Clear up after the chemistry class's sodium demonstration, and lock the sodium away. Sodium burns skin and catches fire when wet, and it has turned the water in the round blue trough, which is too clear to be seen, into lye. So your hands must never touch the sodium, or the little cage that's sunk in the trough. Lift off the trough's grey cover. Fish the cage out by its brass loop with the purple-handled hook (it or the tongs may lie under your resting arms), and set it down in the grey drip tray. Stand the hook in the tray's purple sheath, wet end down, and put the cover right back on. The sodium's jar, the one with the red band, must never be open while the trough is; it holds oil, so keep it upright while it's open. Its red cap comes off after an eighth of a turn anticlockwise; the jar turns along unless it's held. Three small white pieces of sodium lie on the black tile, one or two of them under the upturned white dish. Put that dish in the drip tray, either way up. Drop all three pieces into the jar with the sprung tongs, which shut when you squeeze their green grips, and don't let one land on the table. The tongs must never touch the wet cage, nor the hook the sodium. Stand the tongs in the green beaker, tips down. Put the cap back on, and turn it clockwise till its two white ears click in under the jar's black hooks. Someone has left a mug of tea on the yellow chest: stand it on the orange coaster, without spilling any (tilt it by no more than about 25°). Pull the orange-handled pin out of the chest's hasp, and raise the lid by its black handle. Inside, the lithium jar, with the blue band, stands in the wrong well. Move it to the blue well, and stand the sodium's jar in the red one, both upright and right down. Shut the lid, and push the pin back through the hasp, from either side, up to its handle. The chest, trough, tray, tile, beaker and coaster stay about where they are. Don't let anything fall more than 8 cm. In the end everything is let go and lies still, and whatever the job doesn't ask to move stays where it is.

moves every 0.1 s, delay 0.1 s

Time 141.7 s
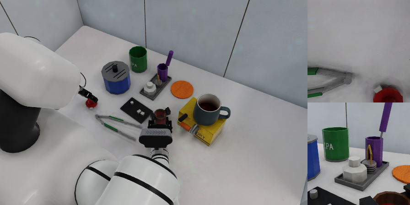C554 R507703381503534594600500497047e516637267 L438693399525594525415509552062e365611375

L504496493488486498500
L504496492488487497500
L505497492488487497500
L504498493488486498500
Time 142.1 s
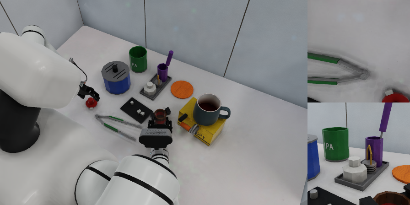C554 R507703381503534594600500497047e516637267 L440692396525596513407520531062e367610376

L505497492488486498500
L505498492488486497500
L505499492488487497500
L504500492488486498500
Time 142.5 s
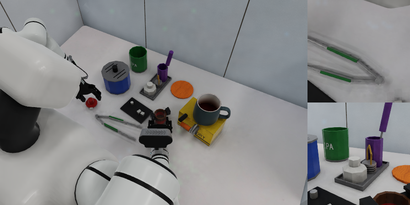C554 R507703381503534594600500497047e516637267 L442690394528596502404527507062e368611377

L505500491487486498500
L506500491487487497500
L506500491488486497500e503510494
L505501491488486498500e502510493
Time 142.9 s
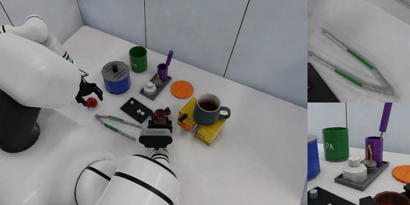C554 R507703381503534594600500497047e516637267 L444690391532594491407530482062e369613376

L504503489487486498500
L505503492487486497500
L504504492488486497500
L505504492488486497500
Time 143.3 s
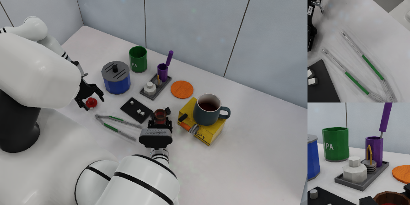C554 R507703381503534594600500497047e516637267 L446691388539590482414528457062e370616374

L505505493488486497500
L505505494487486497500
L505506493487486497500
L505506494488485498500
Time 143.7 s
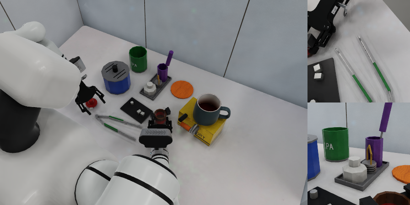C554 R507703381503534594600500497047e516637267 L447693385547585475426522436062e369619370

L504506494488486497500
L504506494488487497500
L503505496492491499500
L504503497494492498500
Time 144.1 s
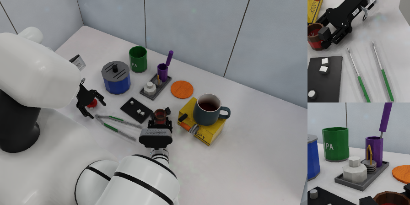C554 R507703381503534594600500497047e516637267 L448695383555579471440512421062e369622367

L504503497492490497500
L502505496492491498500
L503504496492491498500
L504504496491489498500
